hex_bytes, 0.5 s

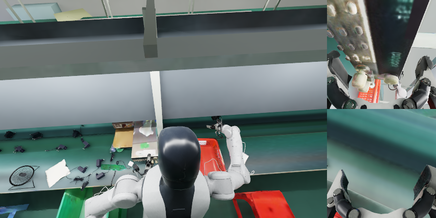R 445 1100 673, -36 60 72, 90 2 43, 120. L -142 1110 354, 7 13 99, 1 -99 13, 116. Camera 1258, -2 79 62, 100 3 0

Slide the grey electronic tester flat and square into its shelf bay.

8008008008008008000007CB7527968977D87E50BD
